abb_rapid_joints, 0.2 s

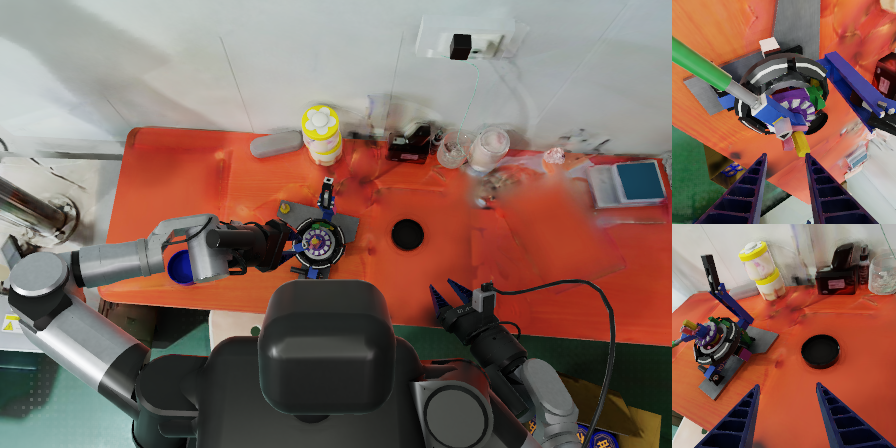R joints 66 -54 -16 -139 28 -17 -4, 226 -279 214, 82 42 -39, 32 -90 -29, 50. L joints -69 76 -74 -130 69 40 -50, 329 56 195, 25 -50 -83, 81 -35 46, 35. Camera 41 -34 1244, 31 0 -95, -1 -100 0
T_ROB_R: MoveAbsJ [66.2,-53.8,-15.9,-138.7,28.0,-17.2,-3.9], vmax, fine, tool0;
T_ROB_R: g_MoveTo 49.9;
T_ROB_L: MoveAbsJ [-69.0,75.5,-73.8,-130.4,68.9,40.3,-50.0], vmax, fine, tool0;
T_ROB_L: g_MoveTo 35.2;

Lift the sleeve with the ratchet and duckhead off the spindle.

T_ROB_R: g_MoveTo 50.4;
T_ROB_L: MoveAbsJ [-65.7,75.8,-71.9,-133.1,62.7,40.0,-63.2], vmax, fine, tool0;
T_ROB_L: g_MoveTo 36.0;
